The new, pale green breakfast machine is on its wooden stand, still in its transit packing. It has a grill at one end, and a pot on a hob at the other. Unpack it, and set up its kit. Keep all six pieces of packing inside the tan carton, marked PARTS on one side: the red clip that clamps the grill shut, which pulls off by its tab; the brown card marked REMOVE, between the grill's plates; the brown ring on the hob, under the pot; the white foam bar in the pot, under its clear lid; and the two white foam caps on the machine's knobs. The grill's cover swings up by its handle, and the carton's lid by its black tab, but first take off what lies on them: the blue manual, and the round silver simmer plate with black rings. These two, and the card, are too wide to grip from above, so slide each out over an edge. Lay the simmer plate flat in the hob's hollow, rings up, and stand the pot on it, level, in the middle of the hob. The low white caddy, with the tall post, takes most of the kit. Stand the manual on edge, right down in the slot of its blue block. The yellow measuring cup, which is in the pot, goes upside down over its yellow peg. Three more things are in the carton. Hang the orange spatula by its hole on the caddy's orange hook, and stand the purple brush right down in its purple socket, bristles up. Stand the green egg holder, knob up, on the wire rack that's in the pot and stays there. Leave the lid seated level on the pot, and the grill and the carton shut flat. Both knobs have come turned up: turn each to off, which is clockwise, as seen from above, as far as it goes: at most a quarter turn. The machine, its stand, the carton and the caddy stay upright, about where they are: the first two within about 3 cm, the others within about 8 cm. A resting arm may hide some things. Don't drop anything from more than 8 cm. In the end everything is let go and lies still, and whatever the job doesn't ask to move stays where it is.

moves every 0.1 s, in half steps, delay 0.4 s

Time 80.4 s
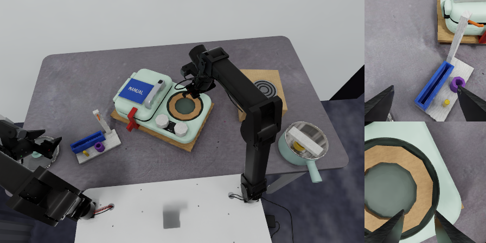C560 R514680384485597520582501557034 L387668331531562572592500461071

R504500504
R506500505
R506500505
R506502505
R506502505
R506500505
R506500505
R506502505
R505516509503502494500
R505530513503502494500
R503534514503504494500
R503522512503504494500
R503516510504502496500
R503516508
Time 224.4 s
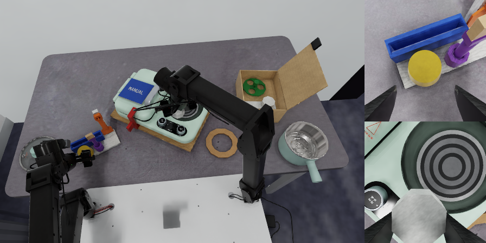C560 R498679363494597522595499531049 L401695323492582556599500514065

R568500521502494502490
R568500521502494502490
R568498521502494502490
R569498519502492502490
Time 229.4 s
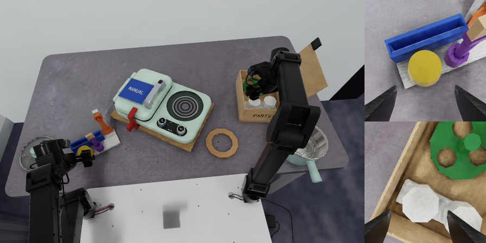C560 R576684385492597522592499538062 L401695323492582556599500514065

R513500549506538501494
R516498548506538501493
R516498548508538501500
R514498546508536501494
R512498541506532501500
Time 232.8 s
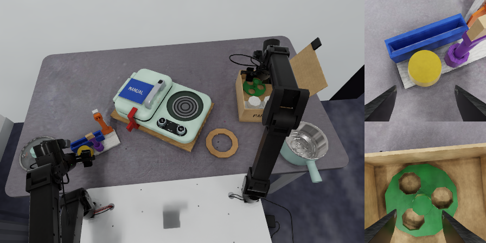C560 R583694411507594534598499483050 L401695323492582556599500514065

R502500500500500500488
R500500500500500500488
R500500500500500500488
R500460496
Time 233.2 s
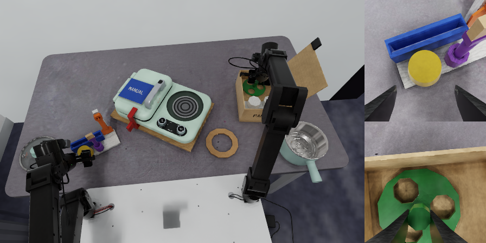C560 R583696411507594534598499482023 L401695323492582556599500514065

R501420490
R500396480
R499394468
R500438474
R502480484
R501500494
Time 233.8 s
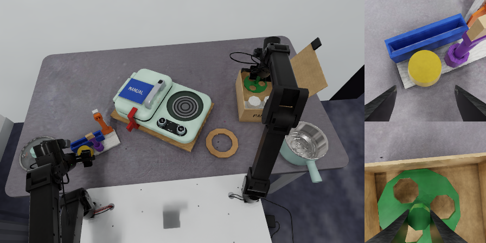C560 R583684411507593535598499482023 L401695323492582556599500514065

hold
hold
hold
R507492471500508500490
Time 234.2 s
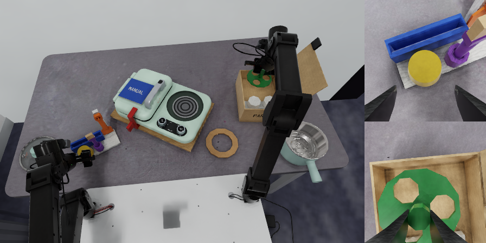C560 R583676408507594534598499482023 L401695323492582556599500514065

R511484443502518500490
R515474427506526499490
R510478459506518497490
R510482459504518498490
R511484443504522498490
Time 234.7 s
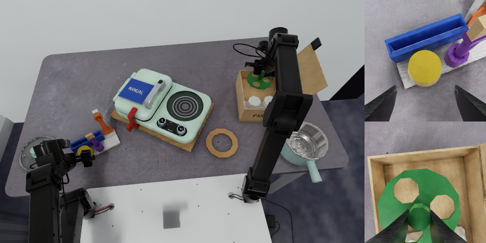C560 R583676402508594532598499478023 L401695323492582556599500514065

R513474427506526499490
R510480457506518497490
R510484457504518498490
R511484443504522498490
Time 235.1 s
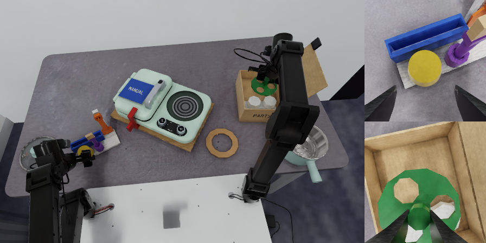C560 R585672392513593533594499466023 L401695323492582556599500514065

R515476427504528496490
R513482453504520498490
R515490451502518498490
R520490438502520498490
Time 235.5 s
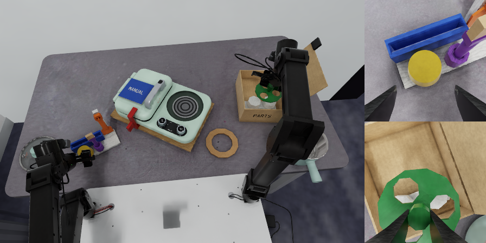C560 R587669381518592534589499455023 L401695323492582556599500514065

R523484424502526498490
R517488451502518498490
R522500454500516500490
R533508445500516500490
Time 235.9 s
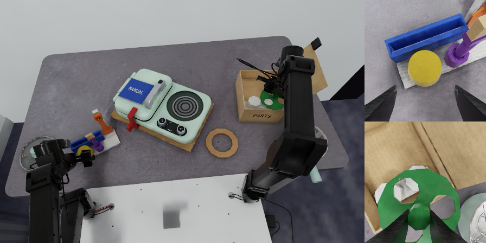C560 R590666371524591533583499444023 L401695323492582556599500514065

R541506434500518500490
R524502460502510500490
R527512468500506502490
R542522462500508502490
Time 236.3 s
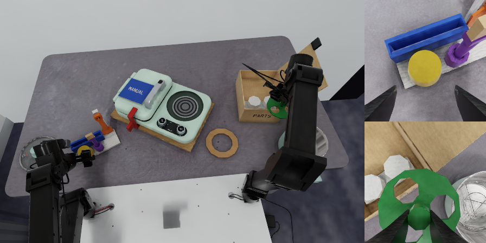C560 R596666358528591529574499432023 L401695323492582556599500514065

R553524453498510502490
R533512475
R532516479500500500490
R545526474500502502490
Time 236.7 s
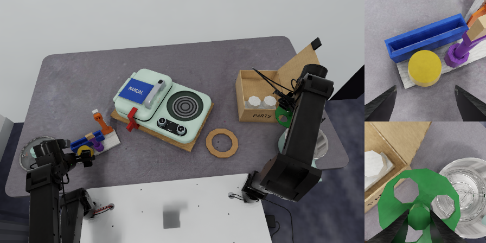C560 R602669351529592526569499427023 L401695323492582556599500514065

R556532465498504502490
R534518481
R527528487500500500490
R532544485500502502490
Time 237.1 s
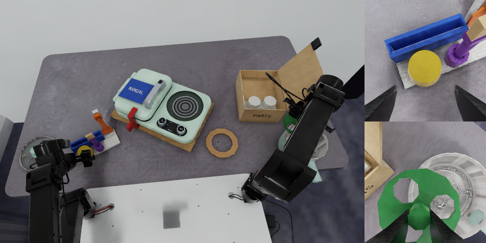C560 R610673345528593523565499424023 L401695323492582556599500514065

R538554480
R525558490
R510566501
R503570506
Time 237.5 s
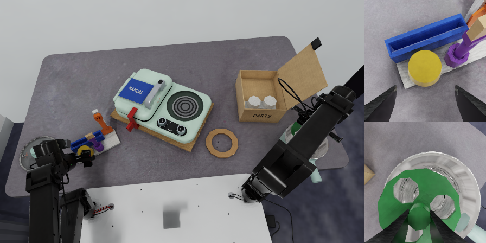C560 R617680340527594520563498422023 L401695323492582556599500514065

R505542507
R505532507
R503540506
R502534504
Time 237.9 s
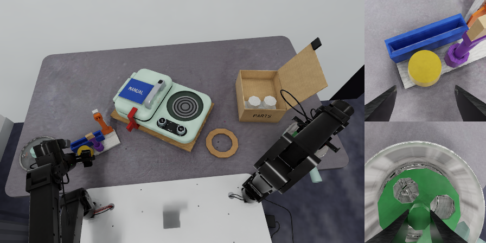C560 R620694338526595519563498422023 L401695323492582556599500514065

R503514506
R500504504502500500517
R496504500500500502517
R496502500500500502511
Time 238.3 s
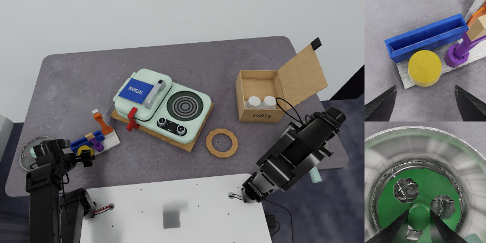C560 R621701339528594521563499422023 L401695323492582556599500514065

hold
R496474500
R496450500
R498436500
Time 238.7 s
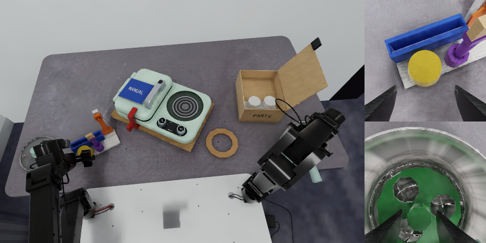C560 R621701339527594520563499422038 L401695323492582556599500514065

R494436497
R492462497
R492486497
R494500497
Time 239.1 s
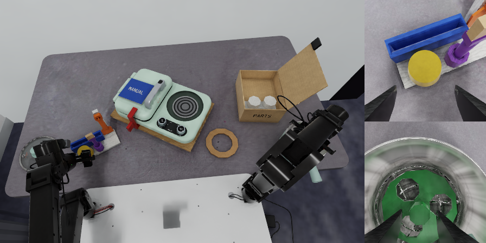C560 R621694339528594521563499422038 L401695323492582556599500514065

hold
hold
R469488505500486498500
R441478508502476498500
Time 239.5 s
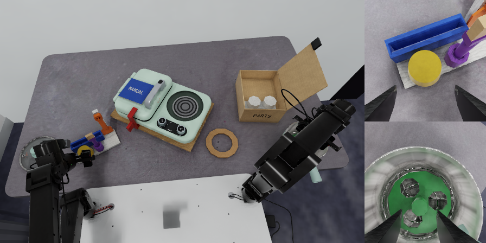C560 R621689339527594520563499422038 L401695323492582556599500514065

R433476508502472498500
R431478507500472498500
R427478509500470498500
R433480506500472498500
R433484506498472498500
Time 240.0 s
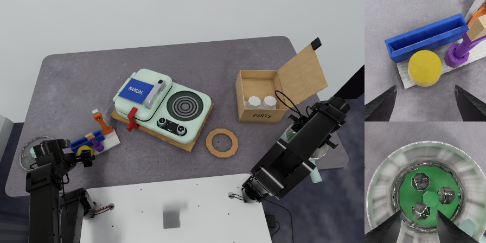C560 R613686340526593525571498429038 L401695323492582556599500514065

R427486507498468498500
R435488504498472498500
R436490502498474498500
R431492505498472498500
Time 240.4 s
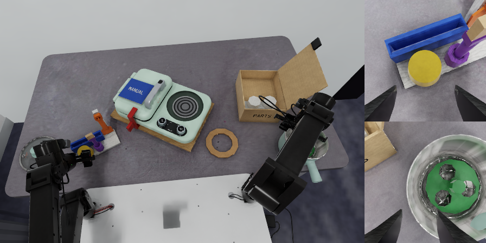C560 R600681343523593530583498444038 L401695323492582556599500514065

R437494504498474498500
R437494504498476498500
R431494505498474498500
R439494504498476500500
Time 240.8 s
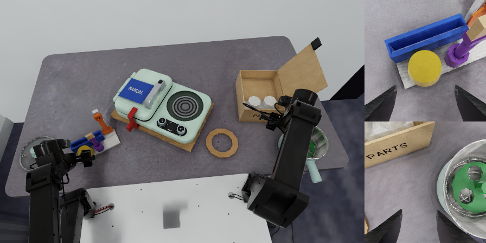C560 R586679345517592534593496463038 L401695323492582556599500514065

R441492504500476498505
R433492506500474498505
R439492506500478498500
R441494506500478498500
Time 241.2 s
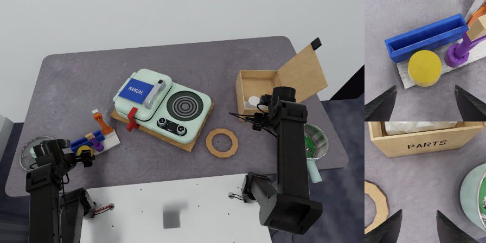C560 R573678346511593535598495482038 L401695323492582556599500514065

R435494508498474498500
R441494506500476498500
R439494506500476498500
R435494510500474498500
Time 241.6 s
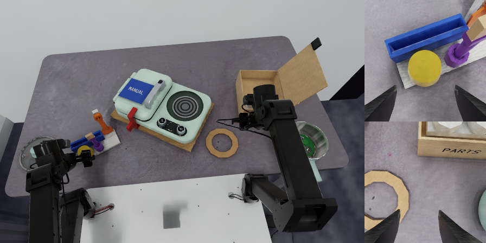C560 R560677347506593536600494500043 L401695323492582556599500514065

R441496510500476498500
R441494510502476498500
R433492512502472498500
R439494510502476500500
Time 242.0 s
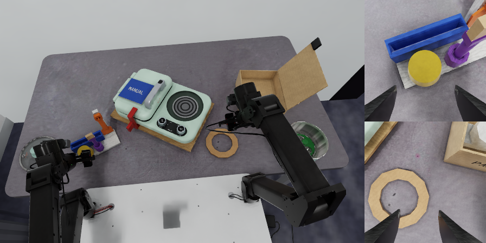C560 R546677349499594535597493521043 L401695323492582556599500514065

R439496510502474498500
R431494509500470498500
R439494510500474498500
R439496510500472500500
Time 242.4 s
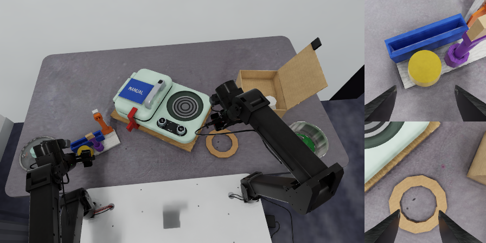C560 R535676350495594534593493536043 L401695323492582556599500514065

R431498509500470500500
R435498508500472500500
R435500508500472500505
R429500509500468498505
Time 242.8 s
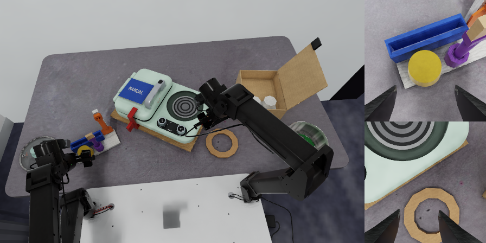C560 R523676352491594532585491552043 L401695323492582556599500514065

R435502508500472498500
R435504506500470498500
R431506507498468498500
R437506506498472500500
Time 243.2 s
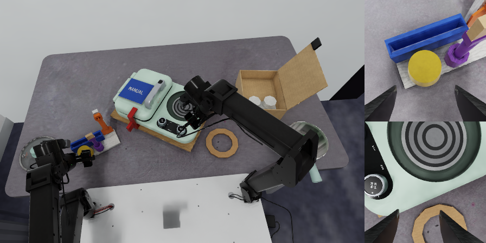C560 R510677354486595529574491567047 L401695323492582556599500514065

R437510504498472498500
R435512506498470496500
R439516504496472496500
R466510501496482498500
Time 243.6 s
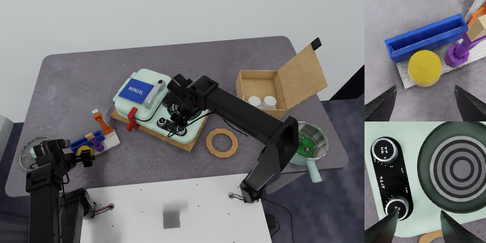C560 R498678355483595525560490579047 L401695323492582556599500514065

R472506497498486498500
R472506499498486498500
R470510499498484498500
R476510500498488498500
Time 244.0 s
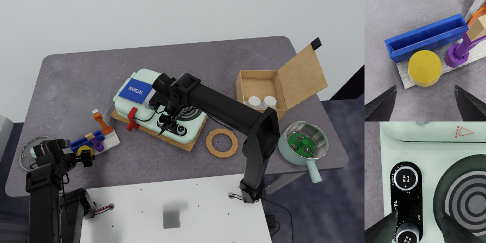C560 R487681357482596521547490588047 L401695323492582556599500514065

R480506498498490498500
R482506496496490498500
R484506496496492498500
R484506496498492500500
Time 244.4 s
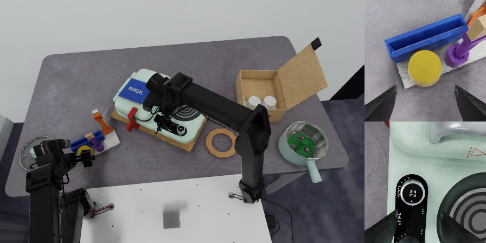C560 R481682357481596519539489591047 L401695323492582556599500514065

R484506496498492500500
R486504497498494500500
R492504497
R498502496
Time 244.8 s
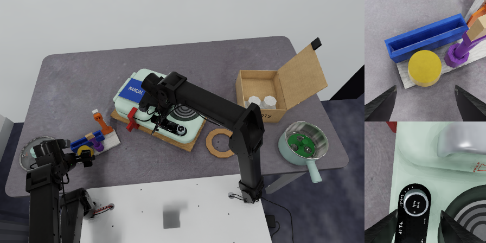C560 R479683358482597518536490593047 L401695323492582556599500514065

R498500496
R498502496
R498502496
R498502496
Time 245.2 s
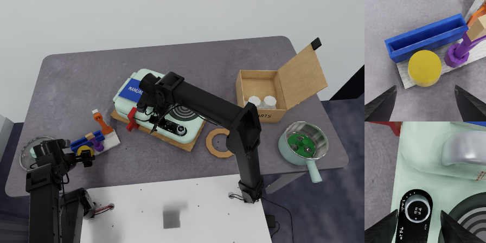C560 R478683358481597518534490594047 L401695323492582556599500514065

R498502496
R498502496
R498502496
R498502496
R500502496
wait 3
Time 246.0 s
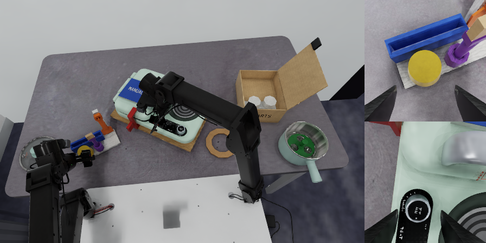C560 R477683358481597517534490594047 L401695323492582556599500514065

R502522500
R502542500
R500540502
R497528506
R497510506502500504476
R497500506502500502476
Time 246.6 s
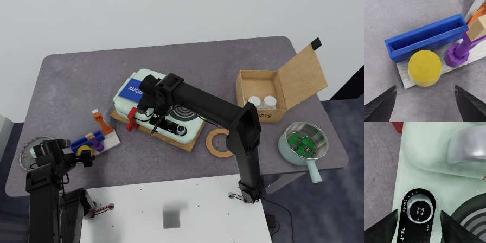C560 R478688357483597515533491594047 L401695323492582556599500514065

R498496502502500502487
R496496500500500502490
R496496500500500502490
R496496500500500502490
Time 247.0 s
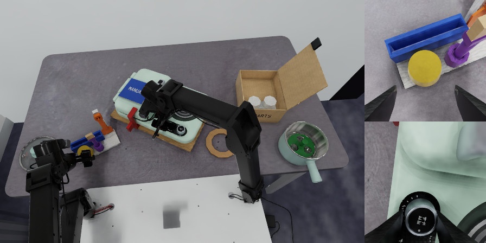C560 R478692357482597516533490594034 L401695323492582556599500514065

R496496500495526508490
R498496500489554511490
R496496500485572515490
R496496500485576515490
R498496500482578516490
R498496500482578516490
